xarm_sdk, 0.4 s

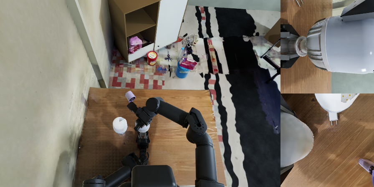R 417 27 130, 2 2 -100, 71 -70 0, 94. L 401 21 23, 96 1 -29, 1 -100 0, 33. Camera 74 48 1305, 44 0 -90, 2 -100 1
right.set_servo_cartesian([416.7, 26.6, 130.3, -179.7, -1.7, 45.4])
right.set_gripper_position(747)
left.set_servo_cartesian([401.2, 20.8, 23.3, 179.4, -73.4, 1.2])
left.set_gripper_position(262)

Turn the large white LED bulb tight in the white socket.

right.set_servo_cartesian([415.3, 19.2, 127.5, -180.1, -0.3, -9.6])
right.set_gripper_position(718)
left.set_servo_cartesian([400.8, 20.9, 22.3, 179.7, -73.2, 0.9])
left.set_gripper_position(0)
